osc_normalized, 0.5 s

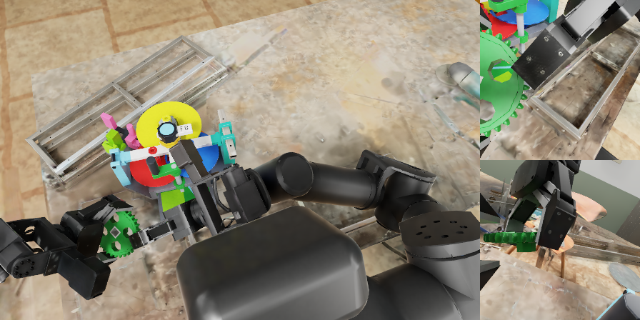R 279 134 239, 12 88 -47, 41 -47 -78, 40. L 315 170 219, 21 -63 -75, -55 56 -62, 100. Camera 12 44 877, 48 -18 -86, -35 -94 0

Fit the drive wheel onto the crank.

[-0.002, 0.157, -0.048, 0.033, -0.006, -0.014, 0.62, 0.000, 0.000, -0.003, 0.000, 0.000, 0.000, -0.10]
